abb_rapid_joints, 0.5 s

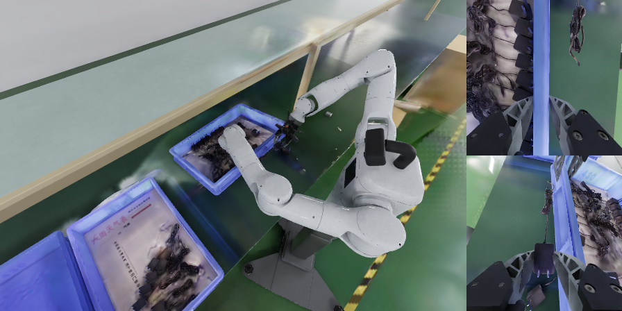R joints 74 -37 -103 -121 72 3 25, 358 -249 155, 28 44 -85, 92 -37 11, 32. L joints 1 -88 7 -45 -16 21 -83, 505 -37 134, -11 -15 -98, -94 34 5, 23. Camera 286 514 999, 26 -55 -79, -91 -41 -1
T_ROB_R: MoveAbsJ [73.7,-37.1,-103.2,-121.2,71.6,2.6,24.7], vmax, fine, tool0;
T_ROB_R: g_MoveTo 32.5;
T_ROB_L: MoveAbsJ [0.6,-87.7,6.6,-45.1,-15.6,21.0,-82.8], vmax, fine, tool0;
T_ROB_L: g_MoveTo 22.9;

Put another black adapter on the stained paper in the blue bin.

T_ROB_R: MoveAbsJ [72.9,-37.6,-94.3,-115.7,99.9,22.3,13.5], vmax, fine, tool0;
T_ROB_R: g_MoveTo 0.0;
T_ROB_L: g_MoveTo 0.0;
